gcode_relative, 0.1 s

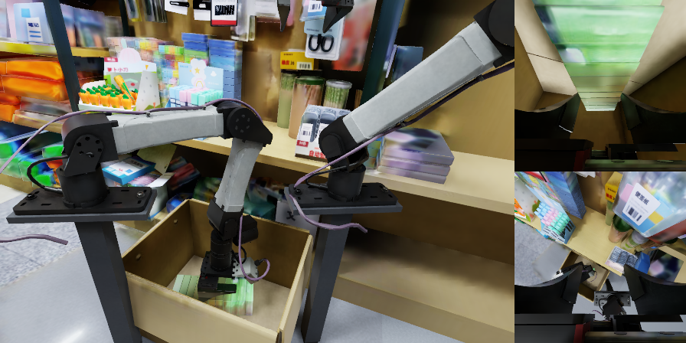R 192 -169 309, 83 2 -55, 3 -100 1, 87. L 124 49 -368, -2 6 -100, -99 12 3, 83. Camera -416 -4 285, 88 -12 -46, -11 -99 5

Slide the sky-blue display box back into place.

T2 G91 G1 X-1.2 Y2.1 Z22.0 A0.0 B0.5 C0.4 S83.4
